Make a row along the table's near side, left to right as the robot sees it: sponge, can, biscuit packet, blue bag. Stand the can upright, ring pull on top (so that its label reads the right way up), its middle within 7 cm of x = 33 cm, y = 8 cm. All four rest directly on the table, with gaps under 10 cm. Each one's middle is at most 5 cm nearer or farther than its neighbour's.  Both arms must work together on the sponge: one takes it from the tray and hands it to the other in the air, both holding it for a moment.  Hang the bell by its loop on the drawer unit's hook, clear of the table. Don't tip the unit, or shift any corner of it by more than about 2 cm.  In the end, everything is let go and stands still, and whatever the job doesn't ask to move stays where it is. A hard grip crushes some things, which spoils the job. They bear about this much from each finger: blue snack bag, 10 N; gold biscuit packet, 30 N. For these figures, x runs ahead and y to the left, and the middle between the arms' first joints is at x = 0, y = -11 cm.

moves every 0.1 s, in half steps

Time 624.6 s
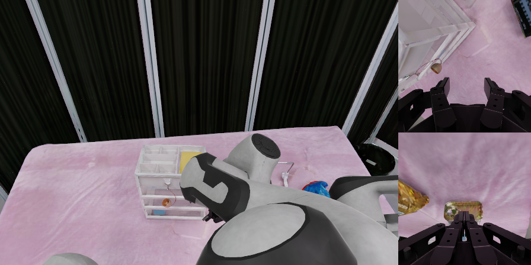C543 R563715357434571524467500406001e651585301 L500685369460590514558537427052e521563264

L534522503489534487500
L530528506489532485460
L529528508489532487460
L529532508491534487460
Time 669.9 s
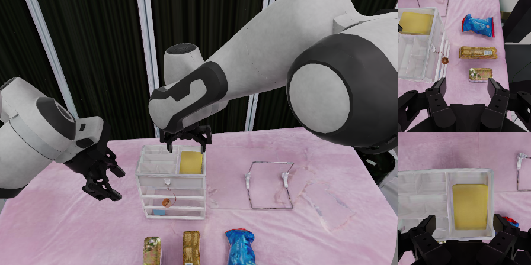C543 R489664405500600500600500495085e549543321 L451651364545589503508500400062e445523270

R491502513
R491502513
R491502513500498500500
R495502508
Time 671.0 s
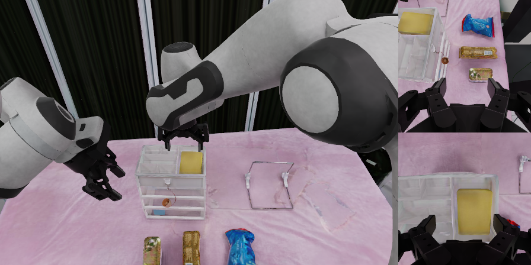C543 R489665407500600500600500496085e549544323 L451651364545589503508500400062e445523270

R541508489
R543506486
R539506487
R533506491
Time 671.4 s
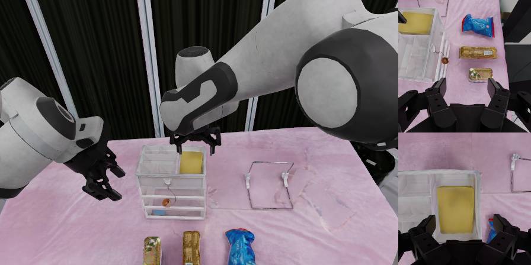C543 R497666405500600500600500496085e552542321 L451651364545589503508500400062e445523270

R516518495
R504528496
R496540500
R498546502
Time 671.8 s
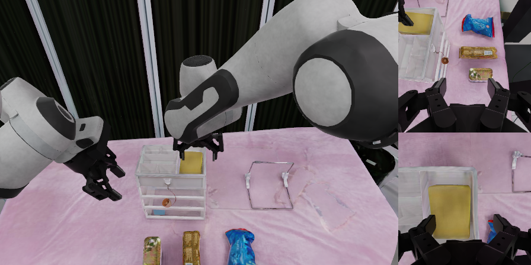C543 R498673404500600500600500497085e552543323 L451651364545589503508500400062e445523270

R500538504
R502530504
R504516502
R506510502
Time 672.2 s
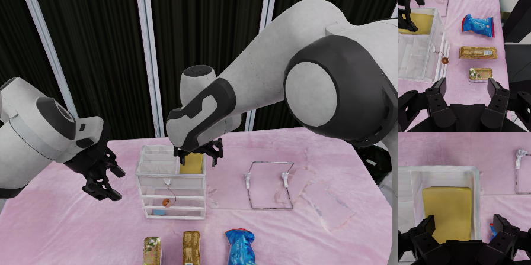C543 R498678404500600500600500496085e551545325 L451651364545589503508500400062e445523270

R514504501
R520504502
R516492499
R508480499
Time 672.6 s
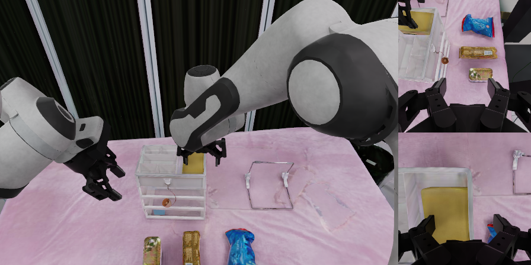C543 R501677405500600500600500496085e551545325 L451651364545589503508500400062e445523270

R486478499
R470484499
R472498500
R486506501
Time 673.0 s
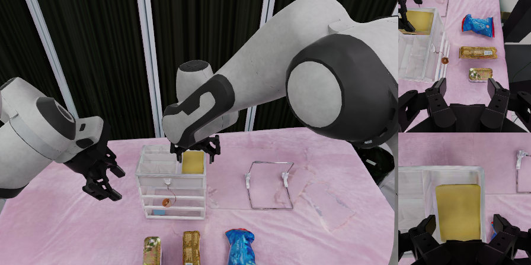C543 R496675404500600500600500497085e550545324 L451651364545589503508500400062e445523270

R502514504
R502518504
R502516502
R504510502
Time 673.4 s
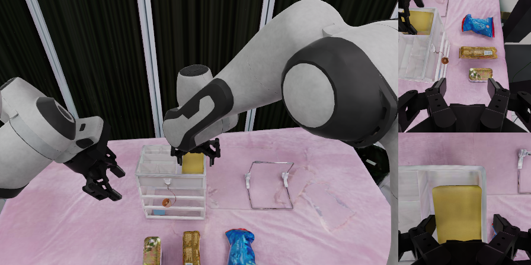C543 R496678404500600500600500496085e550546326 L451651364545589503508500400062e445523270

R504504502
R506502502
R508502501
R510504501
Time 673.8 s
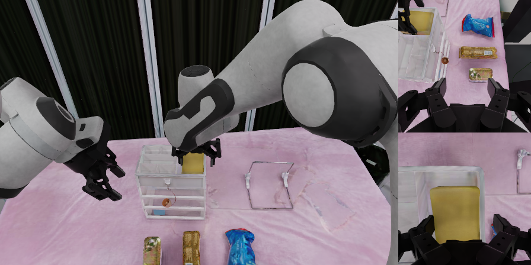C543 R497678405500600500600500496085e550546326 L451651364545589503508500400062e445523270

R508508501
R506514501
R506514501
R506514501
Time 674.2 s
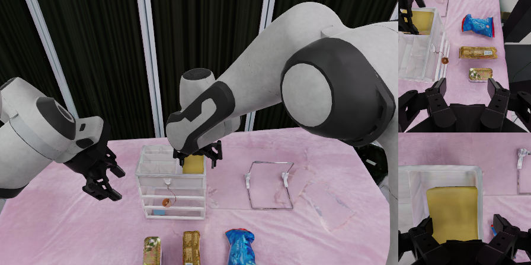C543 R498680404500600500600500496085e550547327 L451651364545589503508500400062e445523270

R510506501
R512502501
R510498501
R508496501
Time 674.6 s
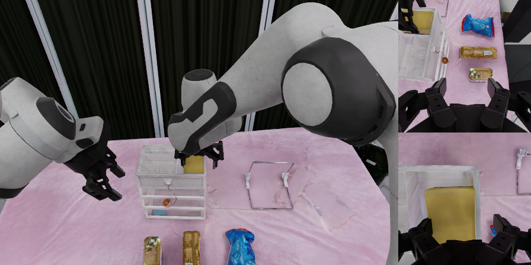C543 R499681405500600500600500496085e550547327 L451651364545589503508500400062e445523270

R506488501
R504484500
R506476499
R506474499
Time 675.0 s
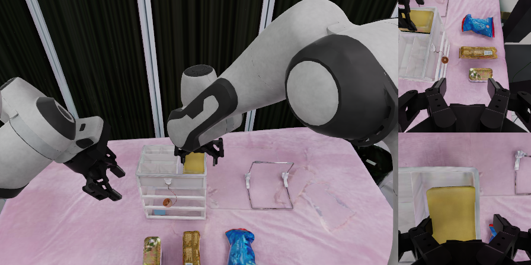C543 R499677405500600500600500496085e551545325 L451651364545589503508500400062e445523270

R510474499
R510474499
R512476497
R514478497
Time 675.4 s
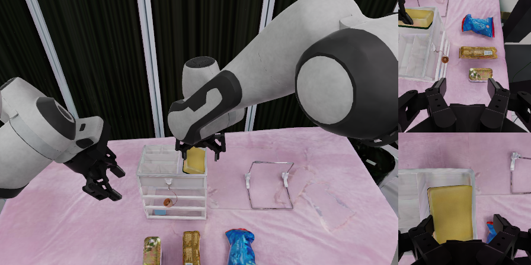C543 R500672405500600501600500496085e553542323 L451651364545589503508500400062e445523270

R516484495
R518488496
R522494496
R524496498
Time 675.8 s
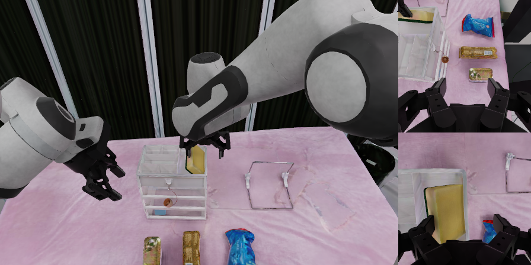C543 R504669405500600500600500496085e555541321 L451651364545589503508500400062e445523270

R526500498
R526502496
R518502496
R510502497
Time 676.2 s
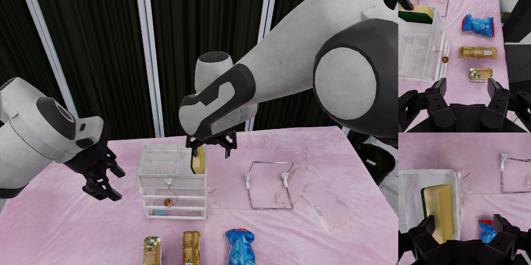C543 R508669405500600500600500496085e556539320 L451651364545589503508500400062e445523270

R498488498
R492474497
R481474508500500500485
R475484516500500500485
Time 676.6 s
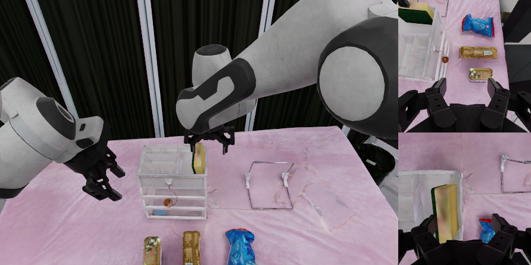C543 R505664406500600501600500497076e556539319 L451651364545589503508500400062e445523270

R474498518498500500490
R487502511
R491496509
R491496509
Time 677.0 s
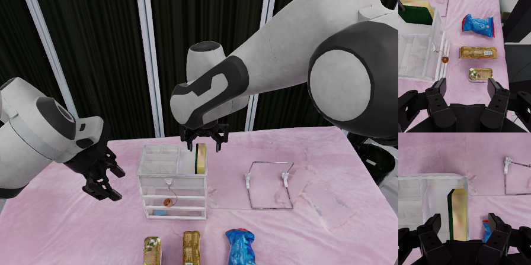C543 R502664408500600500600500497070e555540321 L451651364545589503508500400062e445523270

R487498511
R487500511
R489498509
R489496509
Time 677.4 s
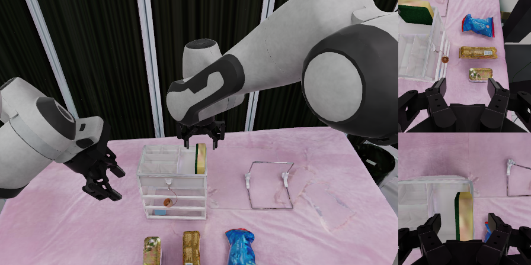C543 R500663410500600500600500497070e554542322 L451651364545589503508500400062e445523270

R491498507
R496500504
hold
hold
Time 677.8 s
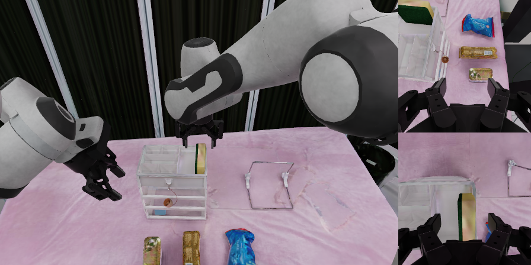C543 R499663411500600500600500497070e554542323 L451651364545589503508500400062e445523270

hold
R504510502
R508520505
R510532505
R508534505
R504528502
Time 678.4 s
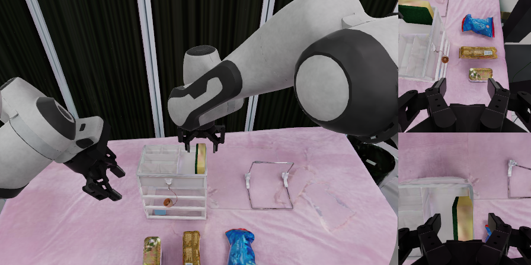C543 R500669411500600499600500497070e553544325 L451651364545589503508500400062e445523270

R502522502
R502512502502500500460
R500504502502500500460
R500498500500500500460
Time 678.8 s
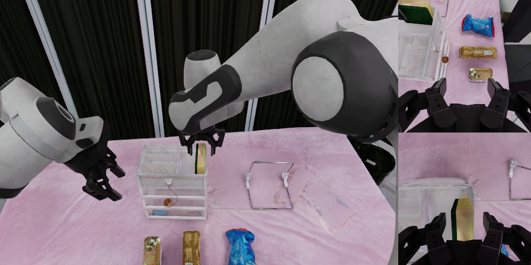C543 R501671411500600500600500497051e553545326 L451651364545589503508500400062e445523270

R500498500500500500460
R500498500500500500460
R500500500500500500464
R502500498500500500474
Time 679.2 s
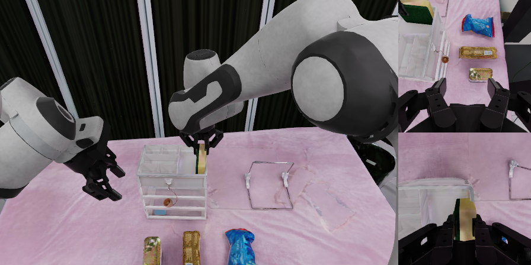C543 R500671411500600500600500497019e553545326 L451651364545589503508500400062e445523270

R502500498500500500481
R500500500500500500481
R500500500500500500481
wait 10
R500486500
R500470500
R504454498500502500490
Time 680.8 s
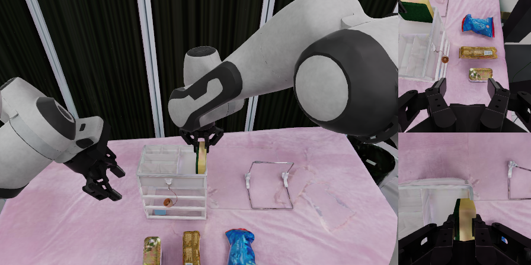C543 R500668412500600500600500496019e554544325 L451651364545589503508500400062e445523270

R508448495498506500490
R517446489496512502490
R525444486496516504490
R534446475494522505490
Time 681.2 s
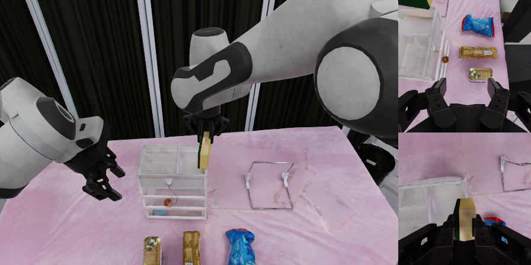C543 R504656410498600498599502486019e557538319 L451651364545589503508500400062e445523270

R537454465491528507490
R536470453491532507490
R536480449493534509490
R527498438493534509490
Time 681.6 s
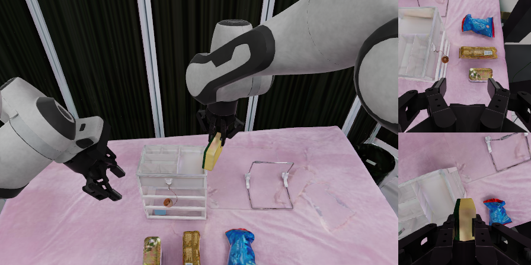C543 R512650400491599493592506462019e562532310 L451651364545589503508500400062e445523270

R519508435493534509490
R502524434491532507490
R491530437491534507490
R491520465496520504490
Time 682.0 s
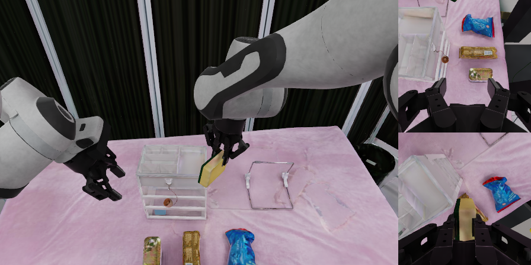C543 R513655388483598490580508441019e564529303 L451651364545589503508500400062e445523270

R487522469498518504490
R475530462493528507490
R479528462496520506490
R474528470498520506490
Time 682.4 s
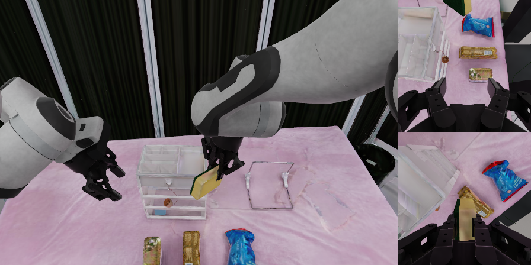C543 R509660381478597490569508428019e563529303 L451651364545589503508500400062e445523270

R462528471494528505490
R468528471496520506490
R464530475496520504490
R458528476493528507490
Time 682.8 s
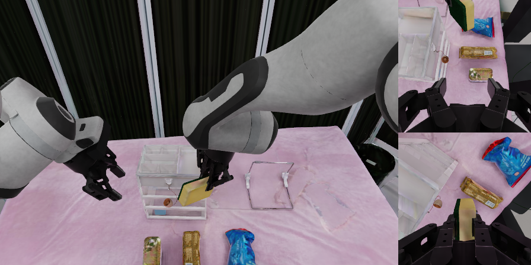C543 R502666375472596490554507416019e561530304 L451651364545589503508500400062e445523270

R464526477496520506490
R459528481498520506490
R453524482494528505490
R457522482496520506490
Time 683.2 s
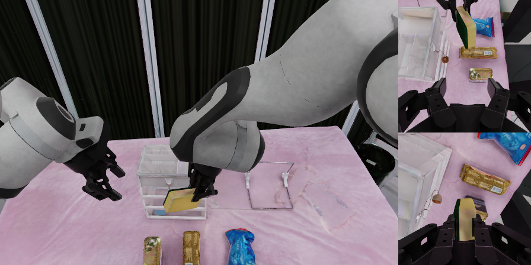C543 R493671371467594492539505408019e558532307 L451651364545589503508500400062e445523270

R453526484496520506490
R453522488493526507490
R455520488496520506490
R461518489498518504490
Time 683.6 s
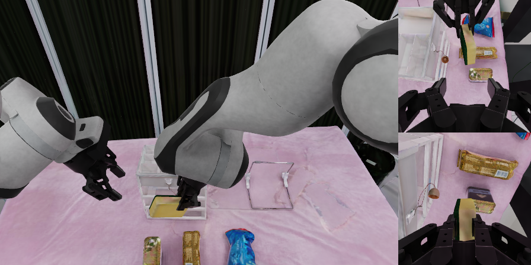C543 R485676368462592494523503403019e554535311 L451651364545589503508500400062e445523270

R469510491496516504490
R468510493498514504490
R474510496498512504490
R478508496498508502490
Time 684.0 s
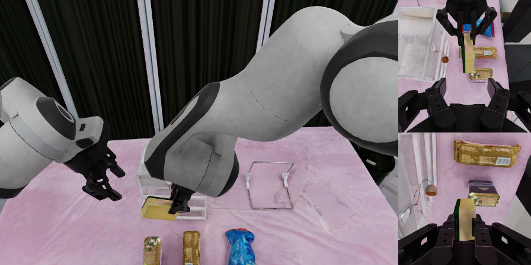C543 R480678366460591496514501401019e552537313 L451651364545589503508500400062e445523270

R482506496498506502490
R482506498500506502490
R484506495498506502490
R484506495498506502490
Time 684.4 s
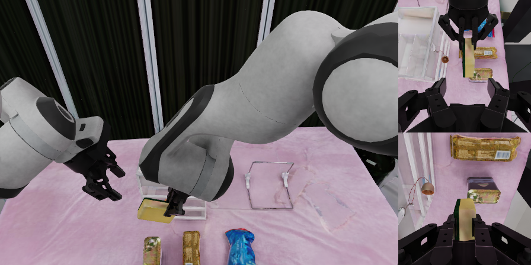C543 R477679365459591496509500400019e550538314 L451651364545589503508500400062e445523270

R484504499498506502490
R488502499
R492500499
hold
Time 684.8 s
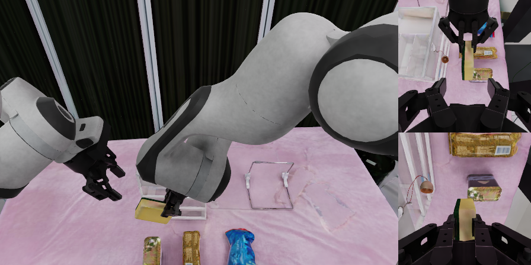C543 R475680365458591497507500400019e550538315 L451651364545589503508500400062e445523271

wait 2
L510520499
L520540498
L530562499
L532566501
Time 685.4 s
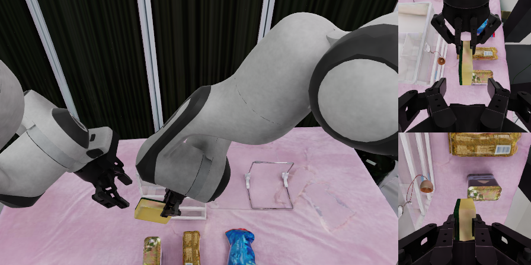C543 R475680365458591497507500400019e550538315 L455660364545589503507499400062e446524277

L520540502
L518534502
L518532504
L520542502
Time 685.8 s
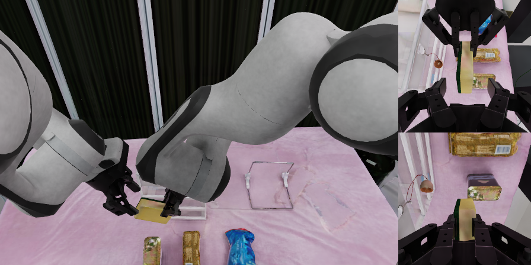C543 R475680365458591497507500400019e550538315 L459667363545589503507499400062e448525284

L510526503
L508514505
L508514503
L510522499
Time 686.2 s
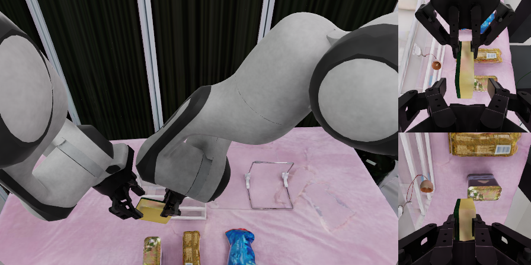C543 R475680365458591497507500400019e550538315 L461671364545589503507499400062e450526289

L508520503
L508514505
L506514502
L506516501
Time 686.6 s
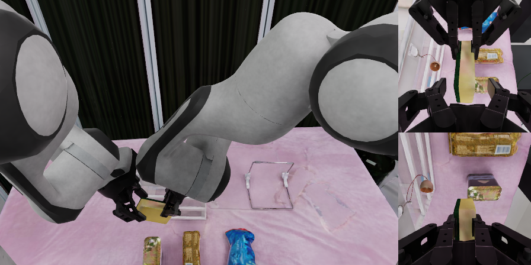C543 R475680365458591497507500400019e550538315 L462674364545589503507499400062e451527292

L506516502
L504510502500500500460
L502504502500500500460
L500500502502500500460
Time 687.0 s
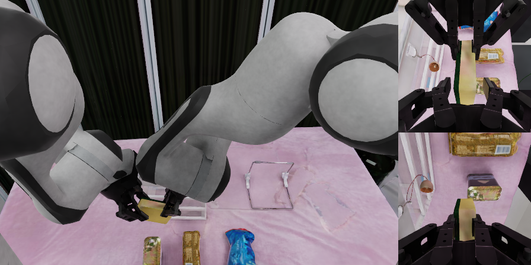C543 R475680365458591497507500400019e550538315 L463676364545589503507499400044e451527294

L500500500500500500460
L500500500500500500460
L500500498500500500470
L500502498500500500479
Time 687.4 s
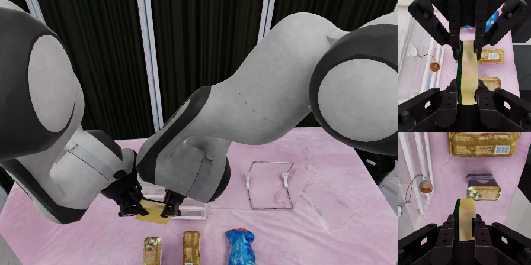C543 R475680365458591496507499400019e550538315 L463676365545589503507500400018e451527294

L502502496500500500482
L502502496500500500482
L500502498500500500482
L500500498
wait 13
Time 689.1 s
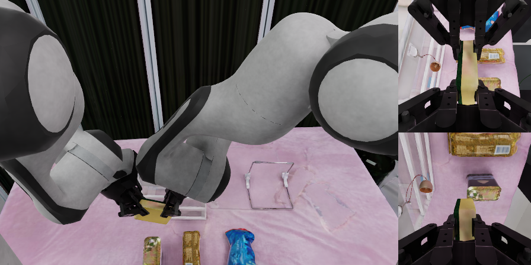C543 R475680365458591496507499400019e550538315 L463676365545589503508500400018e451527294

R500500502502502500540
R500500502502502500540
R502500502500500500540
R500502496498498502533
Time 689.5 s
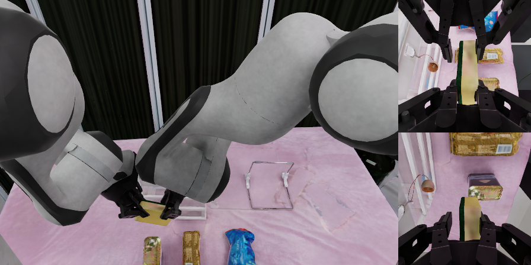C543 R475680366458591497507500400043e550538315 L463676364545589503507499400018e451527294

R502502496500500500523 L499498506
R500502496500500500514 L499498506
R499502494500500500505
hold
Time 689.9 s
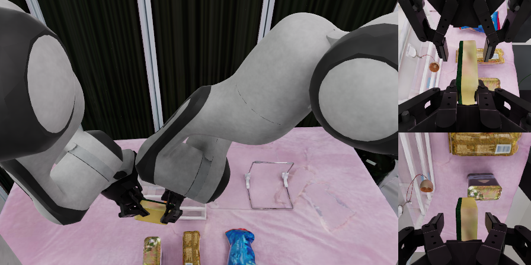C543 R475680365458591497507500400062e550538315 L463676364545589503507500400018e451527294

hold
hold
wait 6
R508486501
R514472501
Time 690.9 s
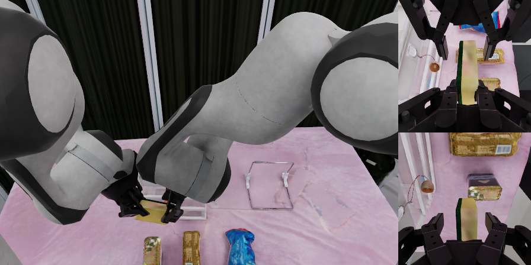C543 R476679366458591498506500400062e551537314 L463676364545589503507500400018e451527294

R526452500 L490488497
R532446499 L482474496
R540446499 L467462491500500496490
R544446500 L457462484501500492490
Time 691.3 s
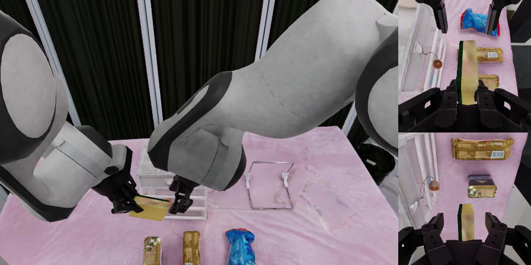C543 R483668366457590498506501400062e556531305 L458671364547588504508500400018e449526289

R532464501 L467480485499502494490
R532468501 L461494483499502492490
R536466501 L452502480501502488490
R534468501 L451500482501500488490
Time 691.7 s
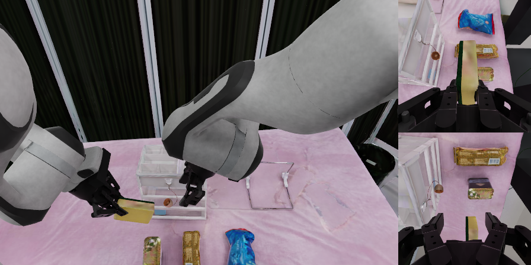C543 R490661367457590498506501400062e560528297 L449669360553585504508500400018e446526289

R526472498 L459516483501500488490
R520484496 L467536483501502490490
R524480500 L456544478501502488490
R516482499 L461546481501502486490
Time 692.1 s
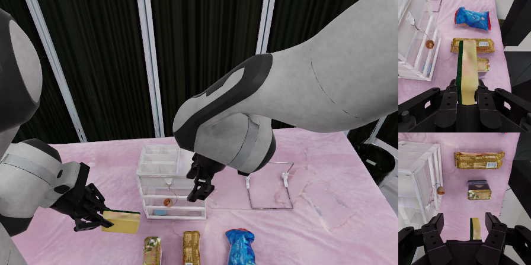C543 R494656367457590498506500400062e563526292 L440676356559580504508499400018e443529298

R504494496 L477550488501500486490
R500504496 L477564486501500488490
L483544491503500492490
L486538495503500490490
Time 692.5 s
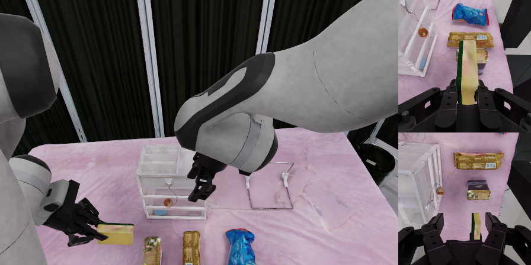C543 R494656367457590497507500400062e563526291 L436687353565576505508500400018e439537311

L489548493503500488490
L483572485501502486490
L487552493501502492490
L492540499501500492490
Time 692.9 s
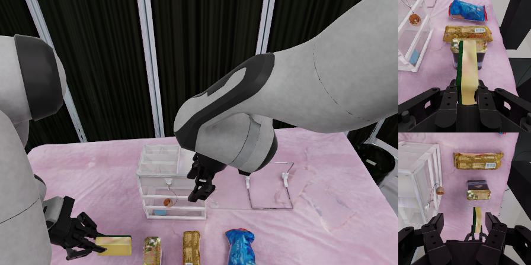C543 R494656367458591497507500400062e563526291 L433699351571571505507499400018e433548323

L492546497503500490490
L487572487501500486490
L489550493501500492490
L494538503502500494490
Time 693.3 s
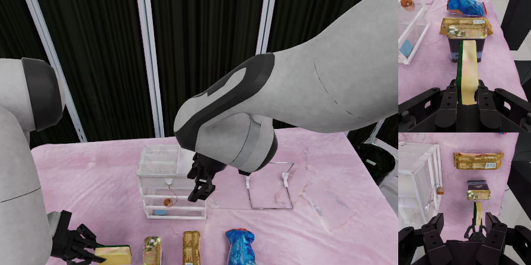C543 R494656367458591497506500400062e563526291 L431710349575566505507499400018e426559331

L496544502503500492490
L495554494501500490490
L492552495501500494490
L496534506502500496490
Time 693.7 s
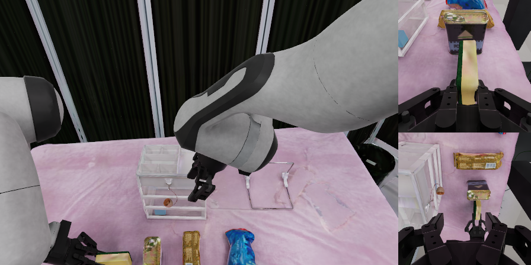C543 R494656367458591497506500400062e563526291 L429720348578562505507499400018e421569335

L502528504
L500526498
L498508500
hold
